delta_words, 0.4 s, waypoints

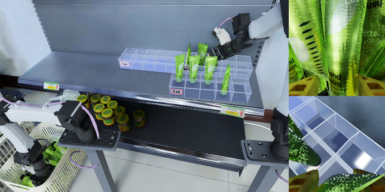R 291 478 839, -36 67 65, 87 -1 49, 35. L -559 941 498, -10 99 -12, 40 15 90, 39. Camera 1016, -5 64 77, 100 8 0

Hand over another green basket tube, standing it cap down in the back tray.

R down 4 near 2 tipnear 1 open 14 L up 2 away 2 tipaway 0 close 39
